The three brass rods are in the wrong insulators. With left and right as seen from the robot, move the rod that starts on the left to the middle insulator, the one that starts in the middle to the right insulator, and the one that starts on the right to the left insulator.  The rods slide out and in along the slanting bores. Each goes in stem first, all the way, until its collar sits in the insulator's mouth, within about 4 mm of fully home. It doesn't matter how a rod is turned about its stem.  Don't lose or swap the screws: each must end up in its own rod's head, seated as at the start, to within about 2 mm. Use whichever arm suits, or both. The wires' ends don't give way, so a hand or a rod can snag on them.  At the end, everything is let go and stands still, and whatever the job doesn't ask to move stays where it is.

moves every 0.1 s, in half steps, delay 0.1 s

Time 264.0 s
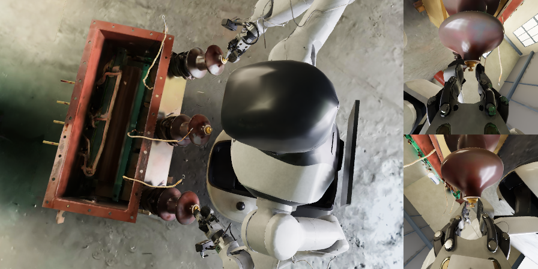C580 R523819387437559449566575505024e601714403 L495820231442541570432429485024e599763214

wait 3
R501500502500500500476 L498500501500500500476
R501500502500500500476 L500500500500500500476
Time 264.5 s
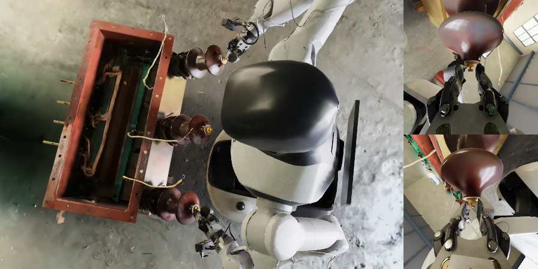C580 R523819387437559450567574505020e601714403 L495819231442541570432428485020e599764214

R498500501500500500485 L500500500500500500484
R498498499500500500485 L500500500500500500484
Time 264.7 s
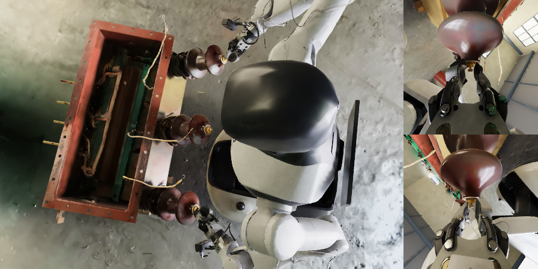C580 R523819387437559450567574505016e601714403 L495819231442541570432428485016e599764214

R498498499500500500485 L500500500500500500484
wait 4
R502496499 L504496501
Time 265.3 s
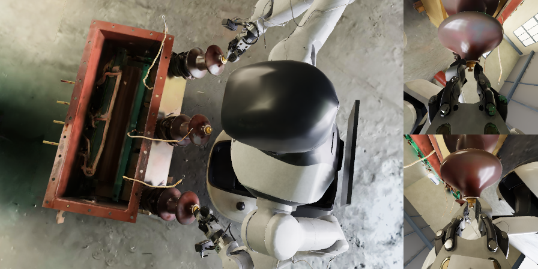C580 R523819387437560450567574505016e601714403 L495819231442541570432428485016e599764214

R504494499 L506494500502502499490
R516484498502498499490 L518484497502504499490
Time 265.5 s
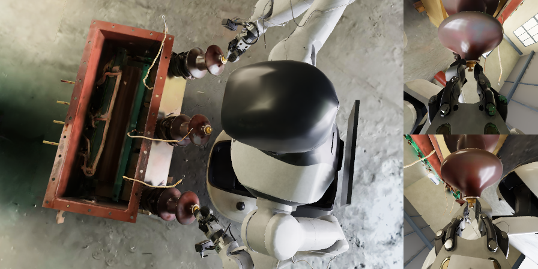C580 R523819387437559450567574505016e602714402 L495819231442541571432428486016e599763213

R528476496 L528474494502508501490
R538470494504498499490 L536466488501510502490
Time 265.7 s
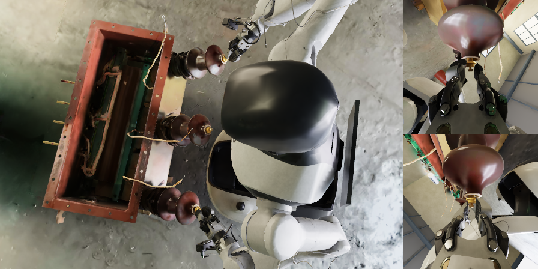C580 R524817387437560450566574506016e603713402 L496818231443540572432428486016e599763213

R543466492 L540462487501510502490
R547462491504498499490 L543460484498510501490
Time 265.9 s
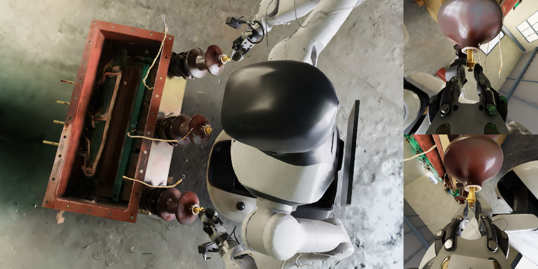C580 R528813386438560450566574507016e607709398 L501814230446539574432428488016e602759211

R548460493506496498490 L545460483498512501490e526444460
R549458490 L547458483499512502490e526436453
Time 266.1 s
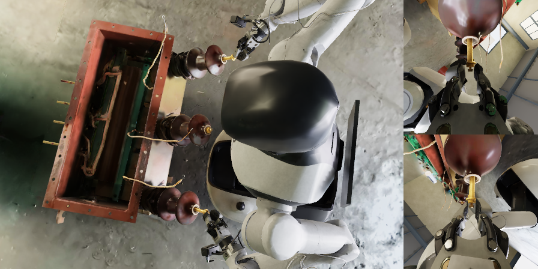C580 R533809385439562450567574510016e610705394 L505810228448539576432427491016e604755209

R550456492504498499490 L553460481498512499490
R544462479502494491490 L544462473498510499490
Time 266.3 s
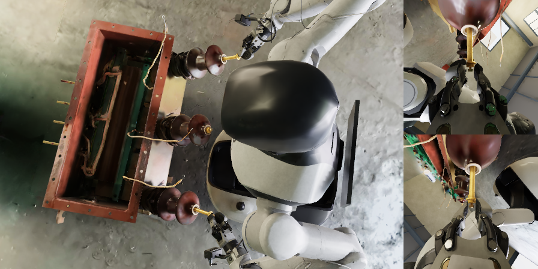C580 R538805384439562451567574511016e613701390 L510805227451539578432427494016e606749205

R533466468499490488490 L535466463498508501490
R510474437491482474490 L521474440498506501490e497454437
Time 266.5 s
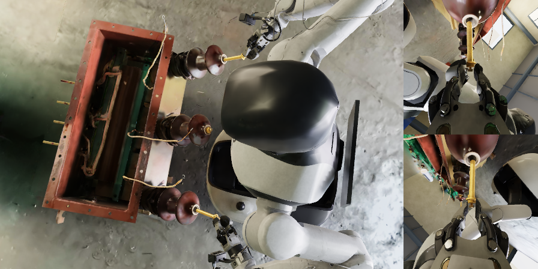C580 R542801382443564449569571513016e614697386 L514801224454539580432427497016e608745202

R490484413485476461490 L509484421498506499490e485456415
R471486388481470460490 L506494409497508497490
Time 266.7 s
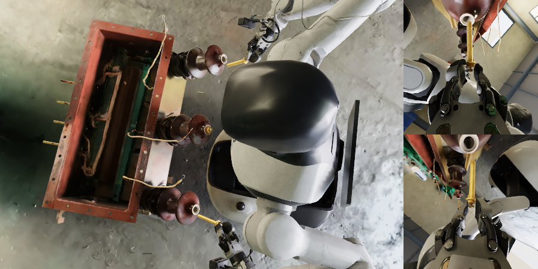C580 R542799375455569444577563515016e613694387 L515799217455539581432426498016e607741196

R466490379480468458490 L499492407499508498490
R465492373479470460490 L495492416e466476431
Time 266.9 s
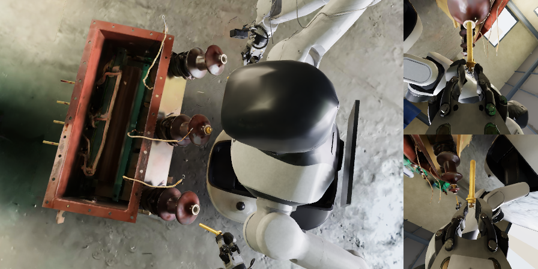C580 R540799367467571437583554517016e609694390 L516798211458539582432427500016e605739190

R464492371477474463490 L495494429498504501490e469464434
R466492368476478467490 L504500455
